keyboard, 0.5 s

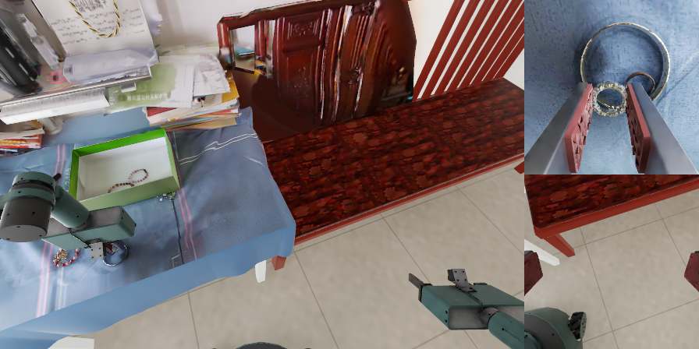R 408 623 143, -3 77 63, 100 2 2, 86. L -371 621 221, 0 100 -1, -97 0 -23, 18. Base. Camera 653, 0 81 58, 100 0 0

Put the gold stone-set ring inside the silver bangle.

L> x18 B 0 0 0.2
